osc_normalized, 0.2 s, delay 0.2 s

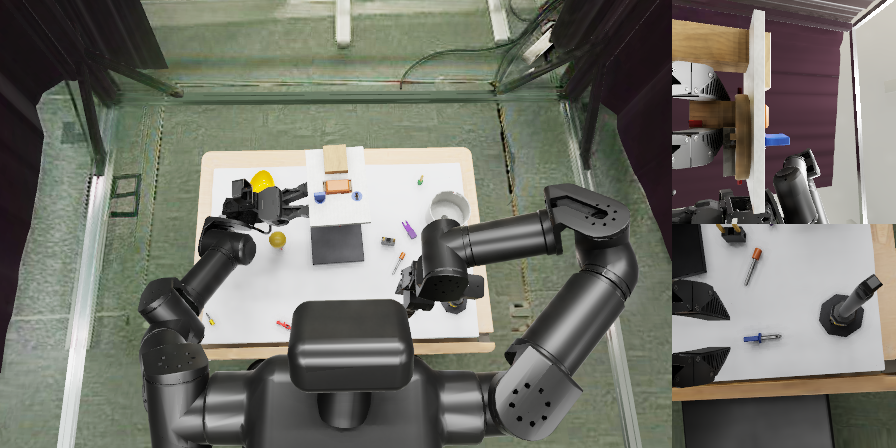R 237 -156 114, 5 13 -99, -99 10 -4, 32. L 444 5 288, 4 -94 35, -100 -4 0, 28. Camera 3 16 1334, 34 -1 -94, -2 -100 1

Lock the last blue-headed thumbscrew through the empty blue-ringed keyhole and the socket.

[-0.004, -0.005, -0.063, -0.005, -0.002, 0.015, 0.41, 0.000, 0.000, 0.000, 0.000, 0.000, 0.000, 0.74]
